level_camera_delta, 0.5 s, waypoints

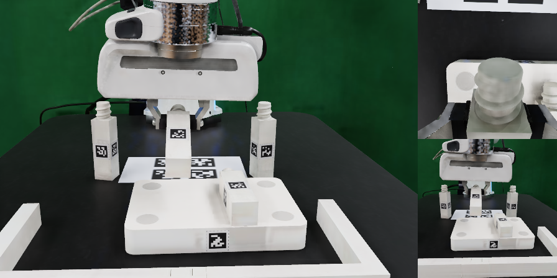R -39 138 560, -4 99 13, 100 3 8, 30. Camera 261, 0 28 96, 100 -1 0

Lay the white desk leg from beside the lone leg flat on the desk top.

R512540466460500494470
